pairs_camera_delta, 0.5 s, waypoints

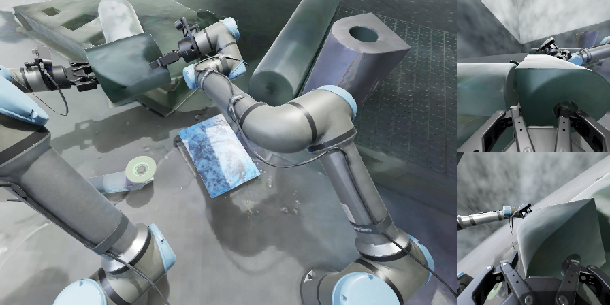R -273 -311 742, -93 37 5, -14 -46 88, 88. L -455 -291 759, 84 -29 46, 49 76 -43, 62. Camera 745, 2 -49 -87

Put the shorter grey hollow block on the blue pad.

R: position x=-9 y=+11 z=-24 rotation rx=+1.0 ry=-0.8 rz=+0.5 grip=-1 | L: position x=-9 y=+10 z=-13 rotation rx=+0.6 ry=+0.3 rz=+0.5 grip=-41
